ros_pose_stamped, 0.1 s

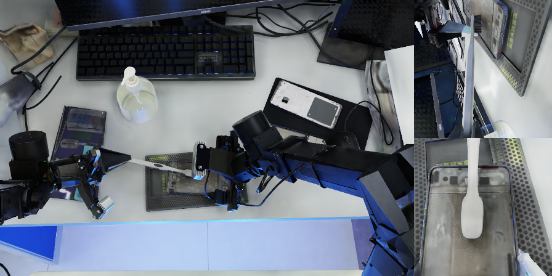R 270 -26 16, 3 63 -78, 100 -6 0, 74. L 289 151 79, 34 -87 -36, -2 37 -93, 7. Camera -2 -4 866, 39 -2 -92, -1 -100 1
right_pose: {position: {x: 0.2696, y: -0.0255, z: 0.0164}, orientation: {x: -0.686, y: -0.646, z: -0.243, w: 0.231}}
right_gripper: {position: 0.0741}
left_pose: {position: {x: 0.2894, y: 0.1512, z: 0.0790}, orientation: {x: -0.104, y: 0.817, z: -0.550, w: 0.140}}
left_gripper: {position: 0.0070}

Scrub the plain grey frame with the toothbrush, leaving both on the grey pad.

right_pose: {position: {x: 0.2686, y: -0.0275, z: 0.0156}, orientation: {x: -0.688, y: -0.644, z: -0.240, w: 0.232}}
right_gripper: {position: 0.0331}
left_pose: {position: {x: 0.2894, y: 0.1524, z: 0.0753}, orientation: {x: -0.108, y: 0.820, z: -0.544, w: 0.139}}
left_gripper: {position: 0.0002}
